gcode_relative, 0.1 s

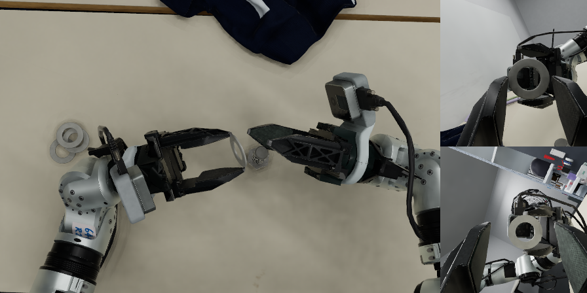R 317 -41 160, 18 91 37, 32 30 -90, 52. L 303 2 156, 13 -93 35, -87 -27 -41, 35. Camera 241 10 683, 13 0 -99, -3 -100 0

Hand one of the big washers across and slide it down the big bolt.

T1 G91 G1 X0.0 Y0.0 Z0.0 A0.0 B0.0 C0.0 S53.0
T2 G91 G1 X0.0 Y0.0 Z0.0 A0.0 B0.0 C0.0 S0.0
